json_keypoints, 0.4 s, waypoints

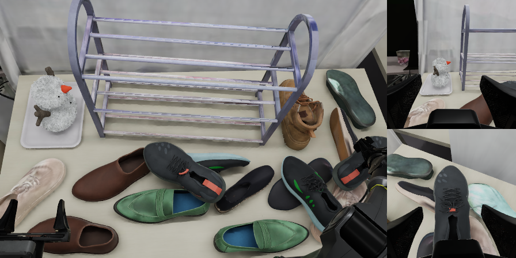R 315 -654 162, 41 -51 -76, -84 -54 -9, 99. L 183 296 257, 100 -3 2, -3 -100 -2, 100. Camera -3 6 1046, 43 -10 -90, -5 -99 9
{"right": {"points": [266.1, -593.1, 253.1, 365.5, -622.0, 168.0, 265.4, -686.2, 156.7]}, "left": {"points": [63.0, 299.4, 254.4, 181.0, 235.7, 255.7, 184.9, 355.4, 258.0]}}

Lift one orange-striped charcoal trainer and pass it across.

{"right": {"points": [262.8, -585.2, 255.2, 360.3, -605.7, 165.4, 258.9, -667.4, 149.4]}, "left": {"points": [63.0, 299.4, 254.5, 181.0, 235.7, 255.9, 184.9, 355.4, 258.1]}}
